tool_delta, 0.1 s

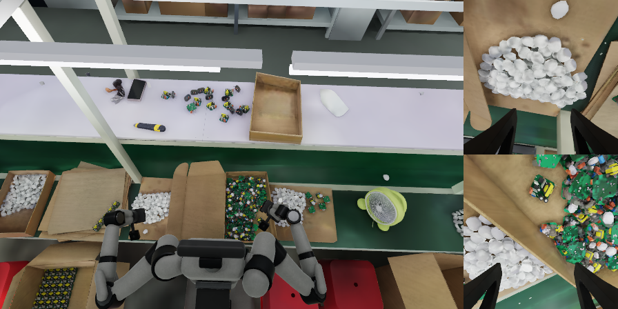R 227 1294 432, -1 97 23, -82 -14 55, 66. L -451 1279 404, 2 94 34, -98 7 -16, 50. Camera 1450, 2 85 52, 100 -2 0

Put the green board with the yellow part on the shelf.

R502504507505500503499 L511509511498503499501
